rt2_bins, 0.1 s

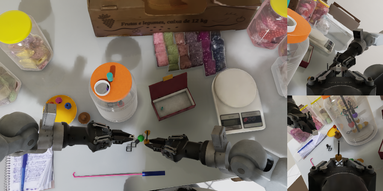R 247 9 81, 37 82 -44, 64 -56 -52, 17. L 260 66 165, -12 -93 -35, -84 -9 54, 13. Camera 100 53 980, 32 -6 -95, -17 -99 0

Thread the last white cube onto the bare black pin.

0 128 128 128 128 128 128 250 128 127 127 127 128 129 255
